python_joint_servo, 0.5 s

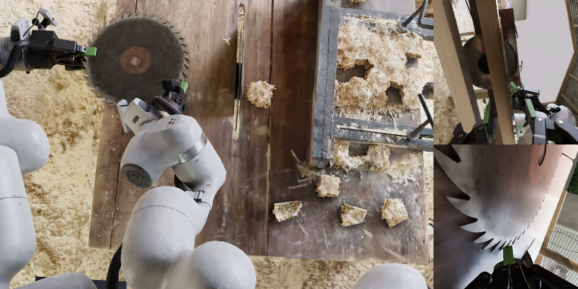R joints -86 -65 126 -110 -47 171 18, 556 107 14, 81 -17 -56, 59 24 77, 1. L joints 22 89 13 -47 -83 66 51, 631 342 -3, 2 -100 0, 0 0 100, 50. Camera 66 -9 1215, 28 2 -96, 6 -100 0
right.servo_j([-1.493, -1.139, 2.193, -1.928, -0.825, 2.977, 0.312])
right.gripper.move(0.001)
left.servo_j([0.381, 1.547, 0.229, -0.826, -1.448, 1.155, 0.893])
left.gripper.move(0.050)

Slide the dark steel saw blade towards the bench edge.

right.servo_j([-1.490, -1.116, 2.192, -1.941, -0.827, 2.973, 0.298])
right.gripper.move(0.000)
left.servo_j([0.377, 1.542, 0.228, -0.831, -1.443, 1.155, 0.888])
left.gripper.move(0.010)
